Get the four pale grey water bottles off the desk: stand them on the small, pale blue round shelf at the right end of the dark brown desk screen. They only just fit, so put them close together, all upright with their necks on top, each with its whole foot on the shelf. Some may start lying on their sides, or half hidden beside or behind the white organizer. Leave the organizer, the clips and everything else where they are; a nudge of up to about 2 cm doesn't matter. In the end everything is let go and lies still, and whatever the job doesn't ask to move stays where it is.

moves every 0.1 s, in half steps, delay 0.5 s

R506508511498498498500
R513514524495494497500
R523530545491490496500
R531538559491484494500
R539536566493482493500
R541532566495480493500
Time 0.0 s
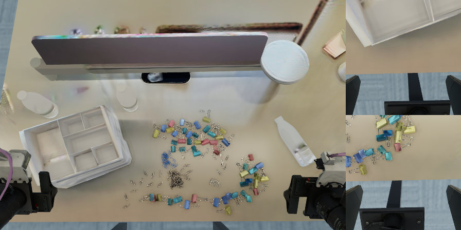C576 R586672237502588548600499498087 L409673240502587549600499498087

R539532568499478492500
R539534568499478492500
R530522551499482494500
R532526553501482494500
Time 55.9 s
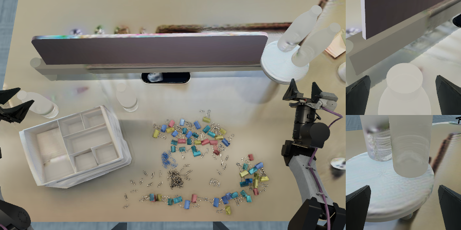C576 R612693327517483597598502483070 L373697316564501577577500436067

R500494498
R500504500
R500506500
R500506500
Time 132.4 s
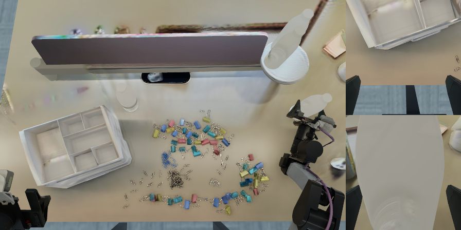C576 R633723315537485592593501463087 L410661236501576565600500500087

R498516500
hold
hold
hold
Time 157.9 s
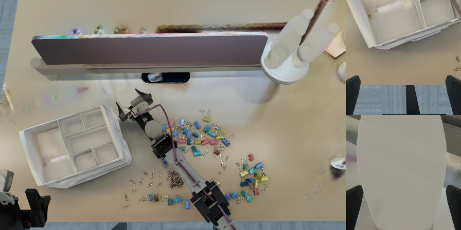C576 R454724324440490579579501561086 L410661236500576565600500500087

R500498500502498502460
R500498500502498502460
R500500500500498500472
R502500502500500500484
R502500502500500500484
R502500502500500500484
R502500502
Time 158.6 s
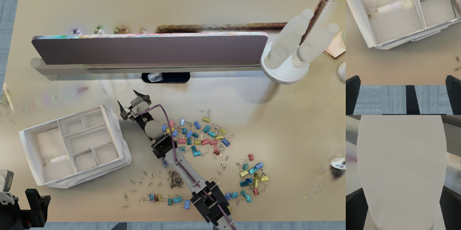C576 R454724324440490579579501561070 L410661236500576565600500500087

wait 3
R504488499
R508478500
R525450501
R541424502
R576402514500504500490
R605382527502508502490
R593384529505510505490
R597374531510512508490
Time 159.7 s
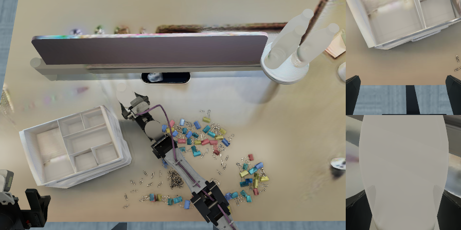C576 R454724323440489579579500561059 L410661236500576565600500500087

R566372518512508510490
R565364510514508510490
R545364504516504509490
R560354507516506509490
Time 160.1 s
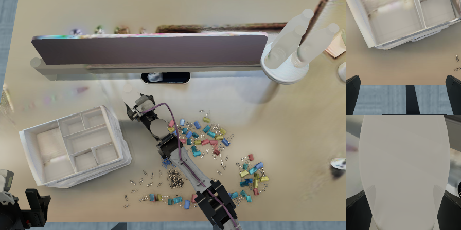C576 R461724323438497579579501562059 L410661236500576565600500500087

R552354509518506511490
R542354508518506511490
R529354505521504512490
R518352499521502512490
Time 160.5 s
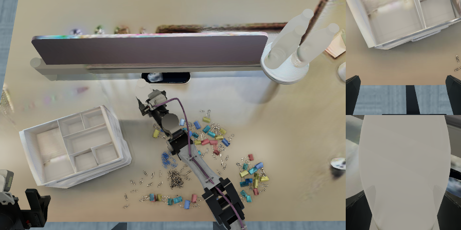C576 R471724327442500582582501558060 L410661236500576565600500500087

R513354495521500512490
R513354495521500512490
R514356497521502512490
R516358499521502512490
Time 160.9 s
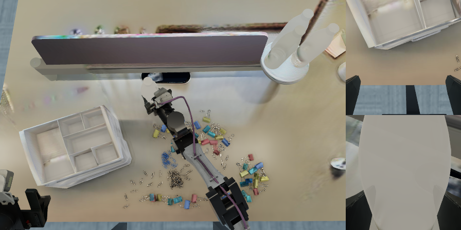C576 R476724328444501583583501556060 L410661236500576565600500500087

R541366502518504511490
R564388504514506508490
R583414509509508504490
R567438508507506503490
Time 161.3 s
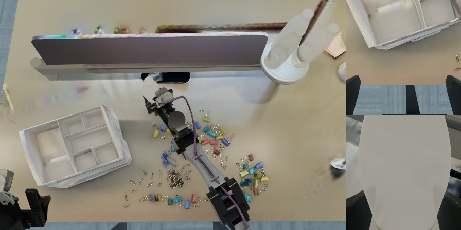C576 R477722328444501583583501556060 L410661236500576565600500500087

R566446504507504503490
R562444496507502503490
R564436494507502503490
R548430495509502504490
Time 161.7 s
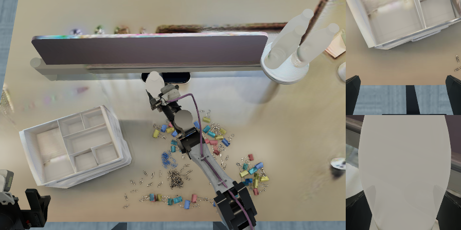C576 R484709329446495584584501554059 L410661236500576565600500500087

R556420496511502506490
R562422495511502504490
R572426493509504504490
R554434494509502504490
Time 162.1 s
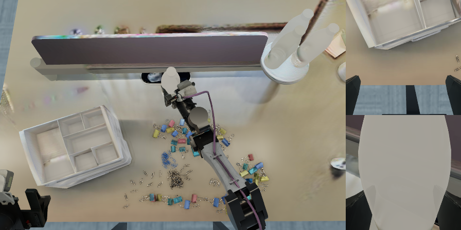C576 R497708332451497587587501549059 L410661236500576565600500500087

R556434494509504504490
R557436491509502502490
R565434488507502503490
R551436490509502502490
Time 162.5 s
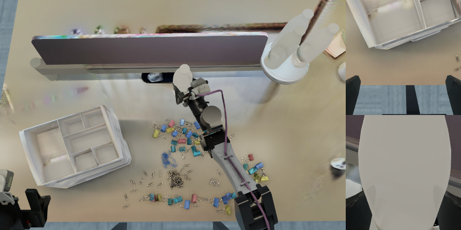C576 R508703333455496589589501546059 L410661236500576565600500500087

R557432487509504504490
R558434485507504503490
R566434482505502503490
R550440485505502503490
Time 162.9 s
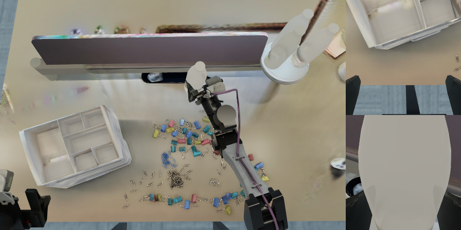C576 R518700333458496591591501542059 L410661236500576565600500500087

R554440484505502503490
R555442480505504503490
R563444476503504504490
R547450481
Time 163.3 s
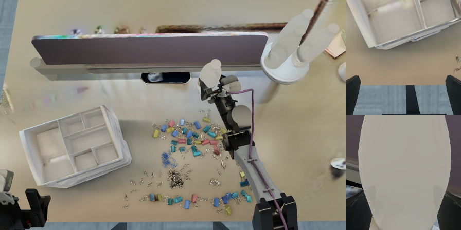C576 R531694333463494593593500537059 L410661236500576565600500500087

R553448480503502506490
R554448476503504506490
R562448472501504504490
R549454477
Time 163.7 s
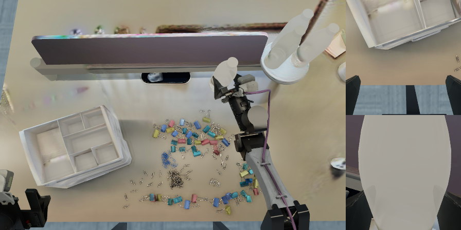C576 R542689332467493594594500533059 L410661236500576565600500500087

R552454476505504505490
R556458473503504506490
R564462472503504504490
R549464479503504504490
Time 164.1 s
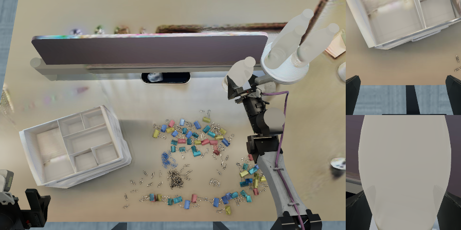C576 R553684330471493596596500529059 L410661236500576565600500500087

R553466478503506504490
R554472476501506504490
R564478474501506504490
R551480480501504504490
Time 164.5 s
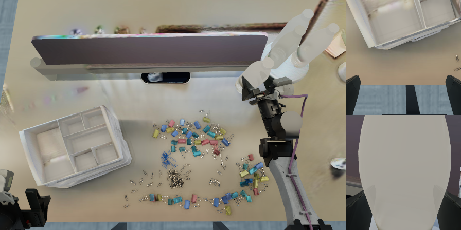C576 R565680327476493597597501524059 L410661236500576565600500500087

R556484482503506504490
R558488481503506504490
R565492480503508504490
R550484485503506504490
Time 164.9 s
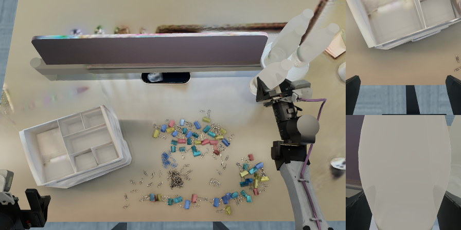C576 R576677325481492598598500519059 L410661236500576565600500500087

R546482485504506501490
R536484485504504501490
R532486486
R532486486504502501490
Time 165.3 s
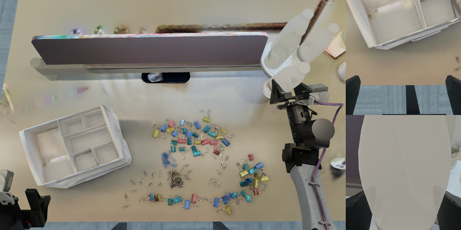C576 R588678322487493599599501513059 L410661236500576565600500500087

R526484489506502501490
R519488490
R505488493
R503492493502498502490
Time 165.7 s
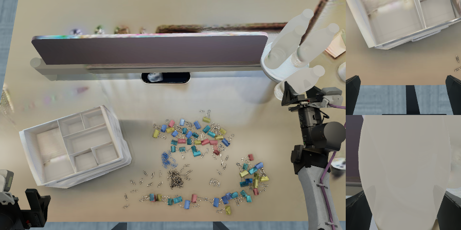C576 R598679321493494600600501507059 L410661236500576565600500500087

R503492495
R507494495502500502490
R511492494
R513494494502502502490
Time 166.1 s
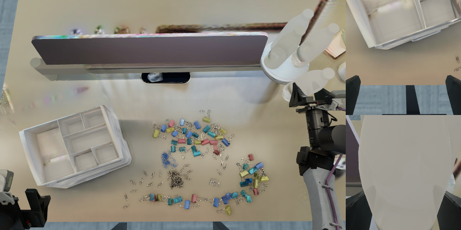C576 R604679320496492600600500504059 L410661236500576565600500500087

R507494495
R502494498
R496492499
R496490499
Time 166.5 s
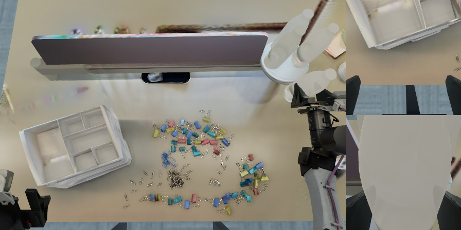C576 R605679319496492600600500504059 L410661236500576565600500500087

R496492499
R496490499
R496492499
R496494499
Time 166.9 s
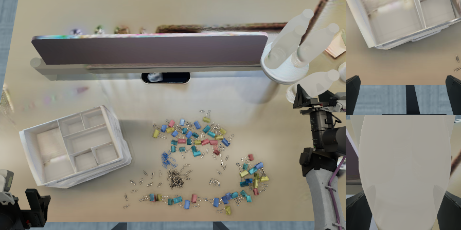C576 R607679319498492600600500502059 L410661236500576565600500500087

R496494499
R496494499
R498496498
R498496498
R498496498
R498496498
